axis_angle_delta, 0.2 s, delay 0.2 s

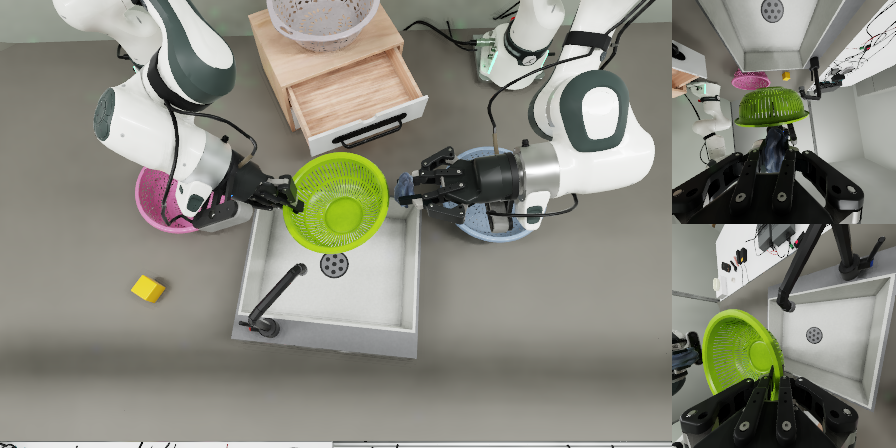R 549 -77 319, 8 63 -77, -3 -77 -63, 11. L 565 120 411, 4 -98 -21, 99 2 10, 31. Camera 843 23 1026, -34 -3 -94, 1 100 -4

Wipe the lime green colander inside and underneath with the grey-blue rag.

right position: -1.3 -1.2 2.4; rotation: 0.97 -0.02 0.23 20.8; gripper: 0.0
left position: -1.0 -1.2 -0.8; rotation: -1.00 0.08 0.03 21.8; gripper: 0.0
